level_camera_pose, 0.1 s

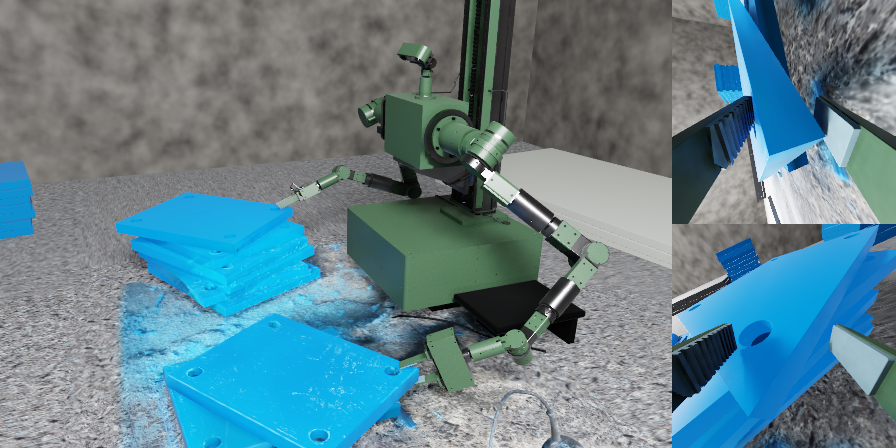R -215 720 2193, -87 37 -32, -21 31 93, 86. L 187 886 1304, -91 41 10, 41 91 -3, 53. Camera 965, 0 34 94, 100 0 0
R446680798413537468479531593086 L547722576409541510541591497053

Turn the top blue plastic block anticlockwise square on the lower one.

L546721579409540511540591496012
